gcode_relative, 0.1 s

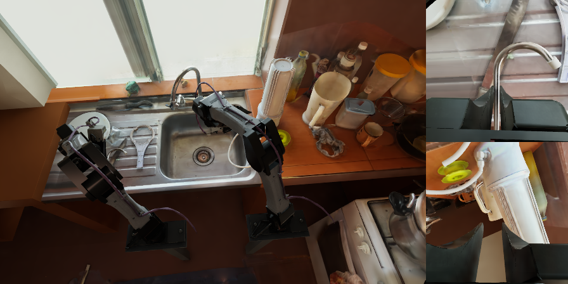R 384 -159 352, 36 -71 -60, 92 16 37, 28. L 311 464 215, 42 -4 -91, -6 -100 2, 8. Camera -162 12 1085, 52 -2 -86, -8 -100 -2

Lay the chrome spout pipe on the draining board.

T1 G91 G1 X0.0 Y0.0 Z0.0 A0.0 B0.0 C0.0 S28.0
T2 G91 G1 X1.4 Y15.3 Z-0.4 A-0.2 B0.1 C-1.8 S0.0
